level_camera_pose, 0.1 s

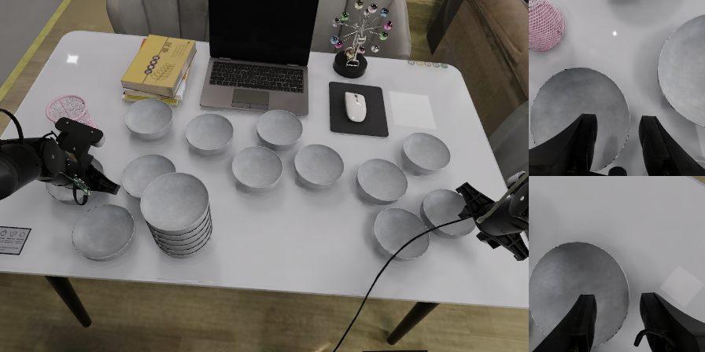R 473 613 312, 19 93 33, 56 17 -81, 35. L -311 613 391, -3 90 44, 94 18 -30, 35. Camera 691, 6 83 56, 100 -7 0
R618653328519593533556517419035 L422653348497590544594518470035

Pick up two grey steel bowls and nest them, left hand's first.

R619649328519592533555518419034 L423649348498589545594518470034
